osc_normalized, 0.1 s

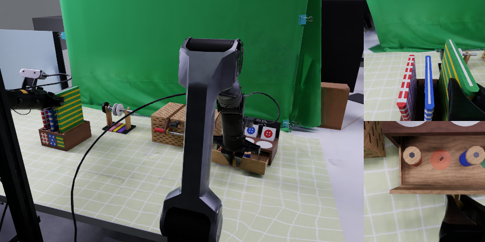R 387 -308 40, 31 -5 -95, -15 -99 0, 13. L 345 274 179, 95 -6 -31, -7 -100 0, 12. Camera -370 -413 490, 87 31 -39, 34 -94 0

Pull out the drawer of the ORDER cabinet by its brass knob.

[0.000, 0.000, 0.000, 0.000, 0.000, 0.000, 1.00, -0.001, 0.000, -0.071, 0.000, 0.000, 0.000, 1.00]
